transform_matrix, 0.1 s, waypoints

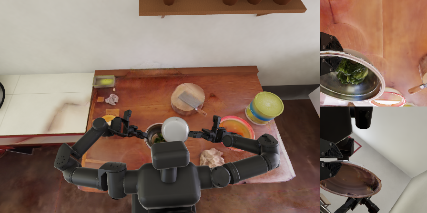R 269 -155 422, -12 89 44, 63 41 -66, 7. L 306 112 290, -4 -65 -76, -3 -76 65, 11. Camera -106 47 1472, 47 -3 -88, -4 -100 1
right matrix: 0.769 0.627 -0.121 0.269 -0.196 0.412 0.890 -0.155 0.608 -0.661 0.440 0.422; gripper: 0.007
left matrix: 0.999 -0.031 -0.037 0.306 -0.048 -0.758 -0.651 0.112 -0.008 0.652 -0.758 0.290; gripper: 0.011

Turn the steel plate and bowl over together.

right matrix: 0.825 0.555 -0.110 0.272 -0.183 0.446 0.876 -0.149 0.535 -0.702 0.469 0.423; gripper: 0.000
left matrix: 0.998 -0.042 -0.044 0.309 -0.061 -0.753 -0.655 0.107 -0.006 0.656 -0.754 0.299; gripper: 0.000
